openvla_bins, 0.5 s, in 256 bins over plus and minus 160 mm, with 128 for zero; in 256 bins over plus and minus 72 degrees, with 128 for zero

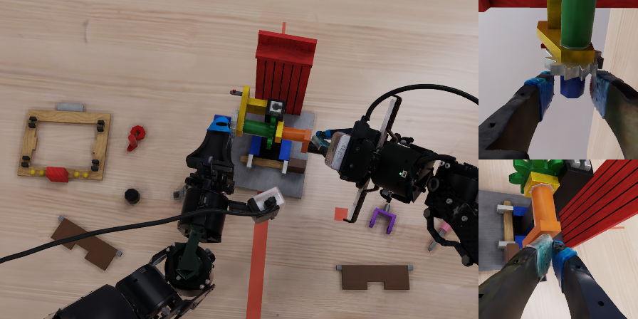R 107 -28 840, -70 -32 63, 32 -94 -13, 0. L -23 -44 849, 20 -92 34, 0 34 94, 28. Camera 909, 0 -33 -94

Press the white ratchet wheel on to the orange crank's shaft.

125 128 127 128 128 128 0 130 128 128 128 128 128 76
